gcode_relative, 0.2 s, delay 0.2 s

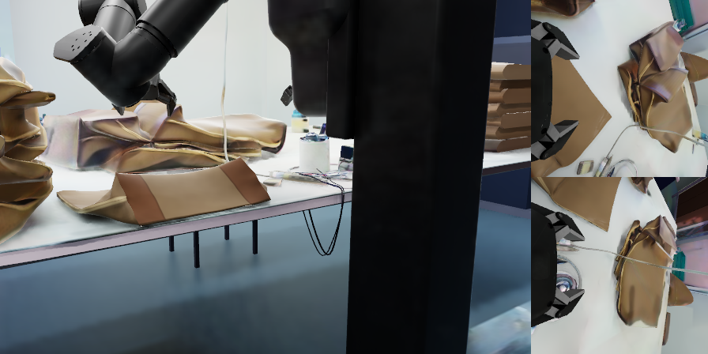R 348 -181 206, 66 21 -72, 31 -95 0, 92. L 391 243 184, 51 -29 -81, -53 -85 -3, 107. Camera -819 735 284, 80 -56 -19, -58 -82 0

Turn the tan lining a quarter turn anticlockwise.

T1 G91 G1 X-24.0 Y3.6 Z-8.5 A-0.6 B1.9 C1.6 S80.5
T2 G91 G1 X-18.7 Y4.0 Z-4.5 A1.7 B4.5 C-6.2 S106.6
